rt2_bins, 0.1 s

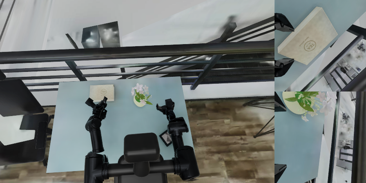R 455 -228 151, 80 11 -58, 15 -99 1, 107. L 518 285 121, 75 2 -67, 47 -72 51, 63. Camera 56 7 1416, 37 -2 -93, -7 -100 -1

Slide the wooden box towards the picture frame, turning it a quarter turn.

0 128 128 128 128 128 128 0 131 133 126 121 136 136 104
